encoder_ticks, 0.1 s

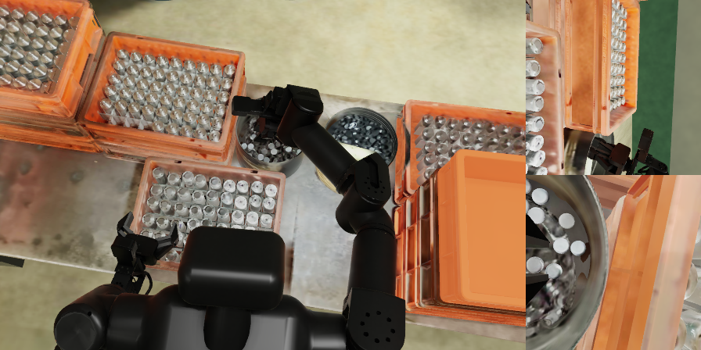R joints -66 -9 77 -53 -4 30 67, 555 3 130, -3 34 -94, 99 12 1, 26. L joints 69 9 6 -149 8 3 -2, 259 233 233, 96 -13 -26, -13 -99 1, 107. Camera 5 -46 1314, 34 2 -94, 10 -100 1
1292,1943,2924,1451,2007,2385,2815,26,2839,2149,2118,353,2141,2083,2020,107

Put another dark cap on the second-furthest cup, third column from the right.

1297,1963,2922,1494,2006,2369,2809,27,2839,2149,2118,353,2141,2083,2020,107
